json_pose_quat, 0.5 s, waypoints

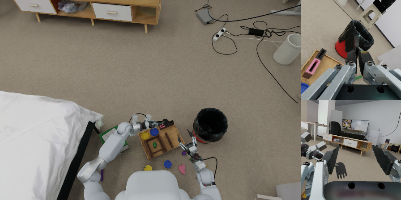R 431 -209 459, 90 38 21, 36 -92 14, 70. L 561 -98 329, 26 -93 -26, -68 -37 64, 7. Camera 46 -5 1562, 50 0 -87, -3 -100 -1
{"right": {"position": [0.431, -0.209, 0.459], "rotation": [0.099, -0.605, -0.171, -0.772], "gripper": 0.070}, "left": {"position": [0.561, -0.098, 0.329], "rotation": [0.516, 0.761, -0.225, 0.323], "gripper": 0.007}}

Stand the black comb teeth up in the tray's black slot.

{"right": {"position": [0.427, -0.142, 0.458], "rotation": [0.343, -0.525, -0.265, -0.733]}, "left": {"position": [0.507, -0.049, 0.393], "rotation": [0.672, 0.697, 0.015, 0.251], "gripper": 0.000}}
